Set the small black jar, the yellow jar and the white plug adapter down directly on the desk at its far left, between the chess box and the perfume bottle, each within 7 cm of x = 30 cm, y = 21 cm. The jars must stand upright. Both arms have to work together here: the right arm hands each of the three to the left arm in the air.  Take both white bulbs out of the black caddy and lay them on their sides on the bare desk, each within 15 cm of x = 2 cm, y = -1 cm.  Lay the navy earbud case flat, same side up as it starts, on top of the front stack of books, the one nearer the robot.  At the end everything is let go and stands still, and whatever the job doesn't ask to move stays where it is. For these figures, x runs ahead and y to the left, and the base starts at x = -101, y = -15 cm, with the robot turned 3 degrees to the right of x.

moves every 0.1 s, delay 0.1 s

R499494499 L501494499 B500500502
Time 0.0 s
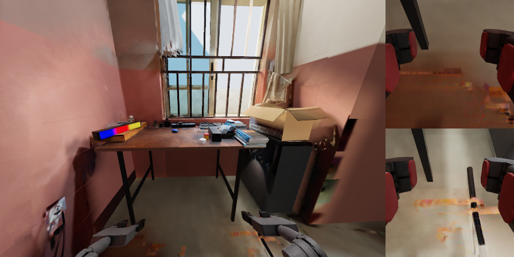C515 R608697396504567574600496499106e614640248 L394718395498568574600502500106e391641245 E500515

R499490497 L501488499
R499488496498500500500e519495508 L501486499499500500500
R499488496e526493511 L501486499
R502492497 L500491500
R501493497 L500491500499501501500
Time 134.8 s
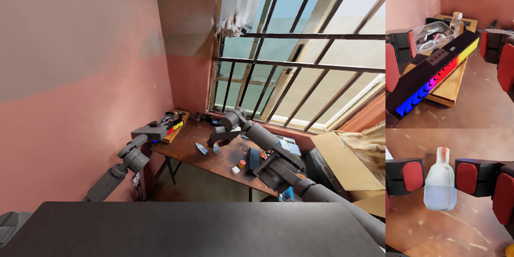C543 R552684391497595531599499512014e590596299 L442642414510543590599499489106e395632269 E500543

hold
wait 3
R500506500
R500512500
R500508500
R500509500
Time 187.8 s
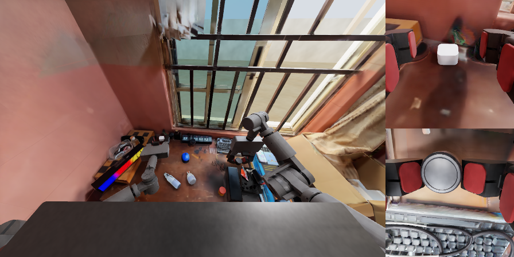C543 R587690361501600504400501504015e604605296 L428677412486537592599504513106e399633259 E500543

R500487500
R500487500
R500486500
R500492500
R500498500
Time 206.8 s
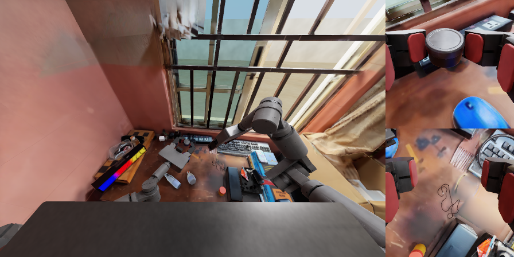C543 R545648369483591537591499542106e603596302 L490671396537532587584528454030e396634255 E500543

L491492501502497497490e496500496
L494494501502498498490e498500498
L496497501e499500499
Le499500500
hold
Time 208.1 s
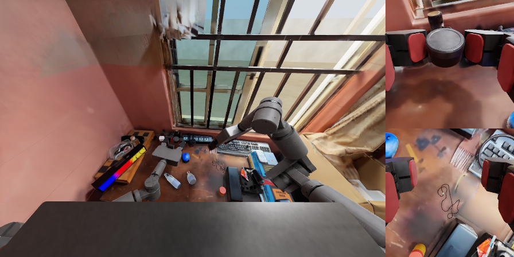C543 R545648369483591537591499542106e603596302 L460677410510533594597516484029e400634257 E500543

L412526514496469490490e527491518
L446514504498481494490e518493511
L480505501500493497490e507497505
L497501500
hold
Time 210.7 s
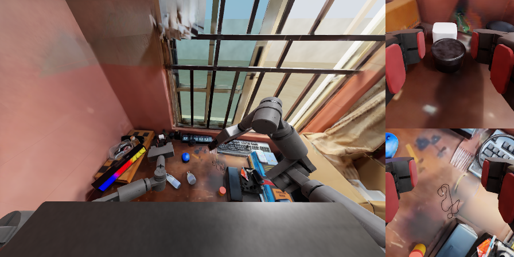C543 R545648369483591537591499542106e603596302 L430689416477539589597502524081e407628272 E500543

L501493491500500500509
L502492491
L502492491
L502492491499500500513
L502492490
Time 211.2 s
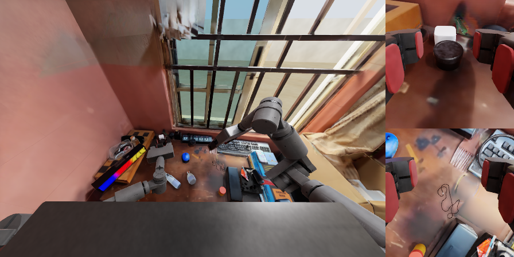C543 R545648369483591537591499542106e603596302 L431685412477540589597502524086e406630268 E500543

L502492491
L502492491500500500514
L502492490500500500520
L502492490500500500527
L502492491500500500506
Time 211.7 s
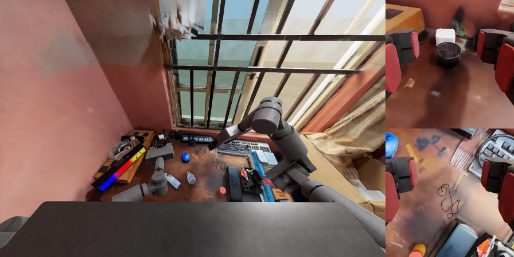C543 R545648369483591537591499542106e603596302 L432680407477540589597502524104e405631265 E500543

L502492491
L501495495
hold
hold
hold
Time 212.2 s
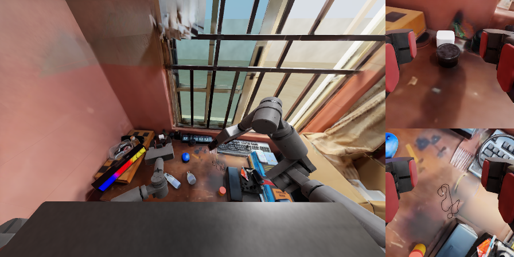C543 R545648369483591537591499542106e603596302 L433677404477540589597502524106e405632263 E500543

R497504492499497499500e500500500
R488513472497488495500e499499500
R482525446493477490500e498498501
R484535423490469487500e498498501
R493540407488464485500e498499500
R507539404487464484500e497499500
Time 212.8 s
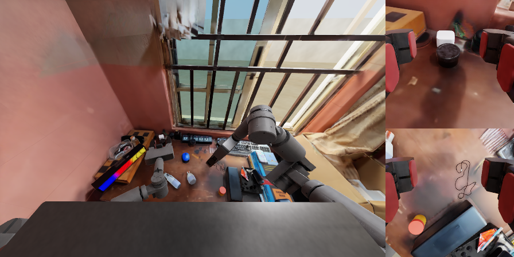C543 R538659344487597521569493573106e602595302 L433677404477540589597502524106e405632263 E500543

R519534410487467485500e497499500
R523525428488474488500e498499500
R518514457492484492500e498499500
R508505483497494496500e498499500
R502500497
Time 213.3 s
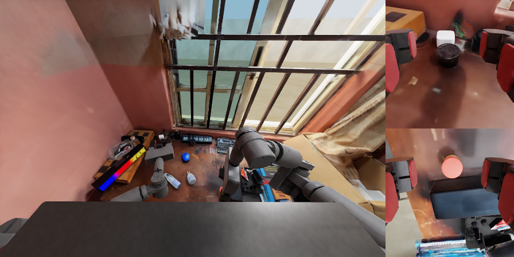C543 R546673307503600499528500596106e601595302 L433677404477540589597502524106e405632263 E500543

hold
hold
hold
R502505501500500501500
R504509503
R504511502500500501500
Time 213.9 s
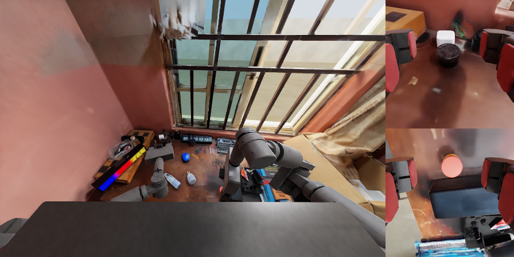C543 R546674308503600499528500596106e602595302 L433677404477540589597502524106e405632263 E500543

R503512501
R502512501
R501512501
R500512500
R500510500
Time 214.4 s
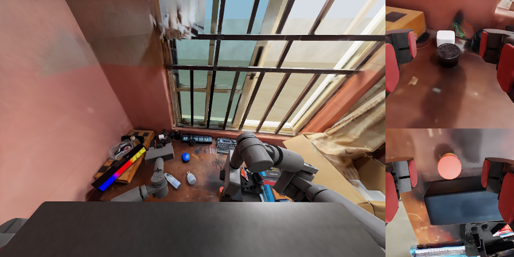C543 R548680308502600499528500596106e606598300 L433677404477540589597502524106e405632263 E500543

R500507500e508497501
R500506500e508496502
R501507500
R500506500
R500506500
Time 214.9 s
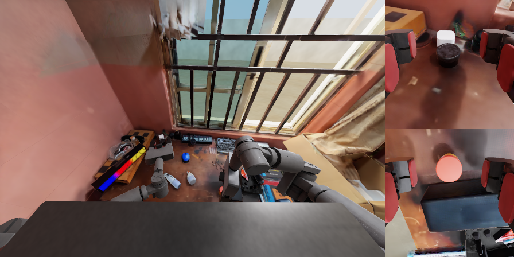C543 R548684308502600499528500596106e608598300 L433677404477540589597502524106e405632263 E500543

R500506500
R500504500e507495502
R500502500500500501482e507494503
R500502501501500501482
R500502500500500500493
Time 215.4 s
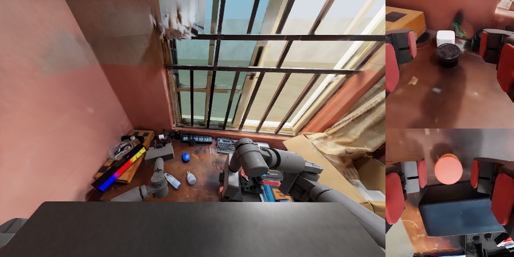C543 R548686308502600500527500596084e609598300 L433677404477540589597502524106e405632263 E500543

R500502499500500500489
R500502500500500500477
R500502500500500500486
R500502500500500500496
Re502494503
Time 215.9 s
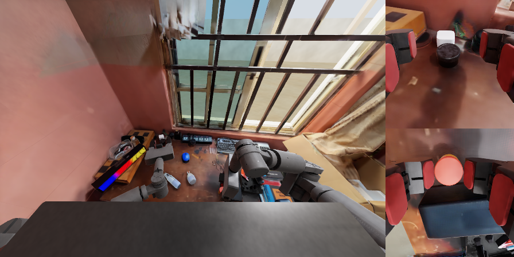C543 R548687308502600500528500596047e610598299 L433677404477540589597502524106e405632263 E500543

R500502500500500500496e503494503
R500503501500500500494
R500503500500500500496
R500504500
R500503500
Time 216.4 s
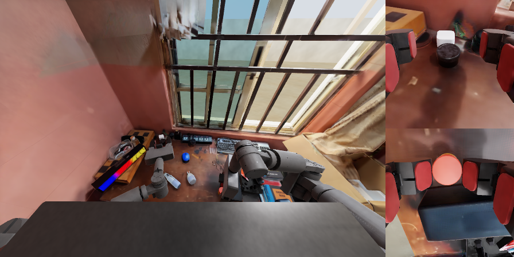C543 R548689308502600500527500596027e611597300 L433677404477540589597502524106e405632263 E500543

R500502500500500500496
R500503500
R500503500500500500505
R500503500500500500496
R500504500e503496502
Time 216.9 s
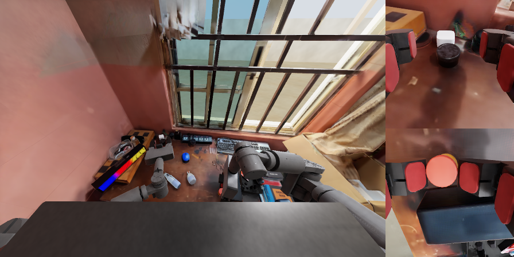C543 R548690308502600500528500596012e611598299 L433677404477540589597502524106e405632263 E500543

R500503500e503495503
hold
hold
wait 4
R500495500
R500490500
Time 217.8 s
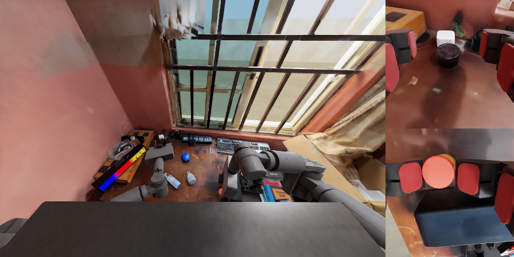C543 R548691309502600500527499596004e611596300 L433677404477540589597502524106e405632263 E500543

R500489499
R500488500
R500488500
R500488501
R500488500
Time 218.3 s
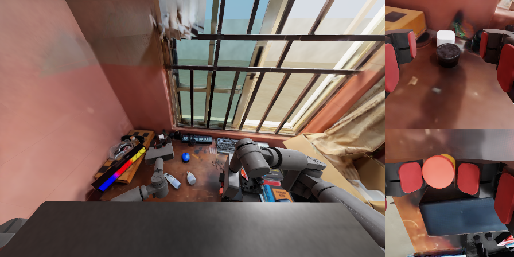C543 R548686308502600500528500596005e611594301 L433677404477540589597502524106e405632263 E500543

R499487500
R500493500e496504498
Re497506497
hold
hold
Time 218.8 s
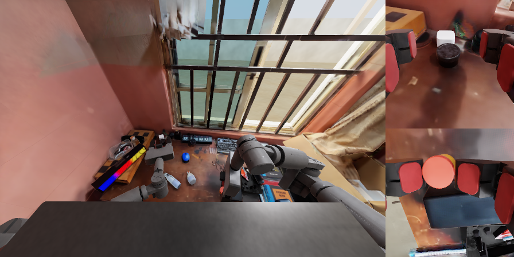C543 R548682308502600499528500596005e610594302 L433677404477540589597502524106e405632263 E500543

hold
R492496515502505503497e500500500
R476486554508519509497e500502499
R467472598514535516497e499504498
R478460624516544519497e500505497
R499456628515546519497e499506497
